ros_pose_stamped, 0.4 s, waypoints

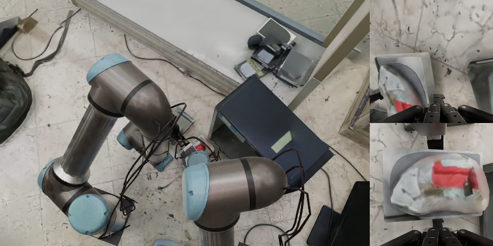R 323 4 61, 17 -7 -98, 83 -53 19, 0. L 390 109 55, -3 -55 -83, 60 66 -46, 0. Camera 69 1 1436, 28 10 -96, 34 -94 0
right_pose: {position: {x: 0.3228, y: 0.0044, z: 0.0610}, orientation: {x: 0.872, y: 0.481, z: 0.058, w: 0.075}}
right_gripper: {position: 0.0000}
left_pose: {position: {x: 0.3896, y: 0.1093, z: 0.0552}, orientation: {x: 0.306, y: 0.908, z: -0.278, w: 0.075}}
left_gripper: {position: 0.0000}

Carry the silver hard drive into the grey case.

right_pose: {position: {x: 0.3167, y: -0.0250, z: 0.0622}, orientation: {x: 0.876, y: 0.472, z: 0.068, w: 0.075}}
left_pose: {position: {x: 0.3801, y: 0.0690, z: 0.0533}, orientation: {x: 0.330, y: 0.898, z: -0.284, w: 0.071}}
